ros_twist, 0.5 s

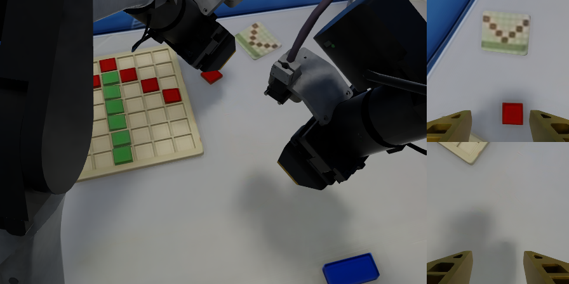R 213 -84 90, 40 29 -87, 57 -82 -1, 40. L 430 -27 65, 31 -47 -82, -89 -45 -8, 44. Camera -40 95 546, 53 -15 -84, -27 -96 0

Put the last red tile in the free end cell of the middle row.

right_twist: {linear: {x: 0.000, y: 0.000, z: 0.000}, angular: {x: 0.00, y: 0.00, z: 0.00}}
right_gripper: {position: 0.041}
left_twist: {linear: {x: -0.008, y: 0.006, z: -0.038}, angular: {x: 0.05, y: 0.07, z: 0.01}}
left_gripper: {position: 0.045}
